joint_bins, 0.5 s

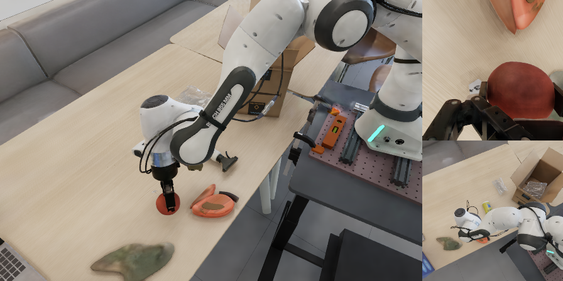R joints 34 62 12 -80 8 142 -12, 482 531 72, -17 21 -96, -69 67 27, 70. Camera 161 834 848, 33 -57 -75, -86 -51 1

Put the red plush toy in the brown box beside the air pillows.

95 74 132 73 135 128 123 93
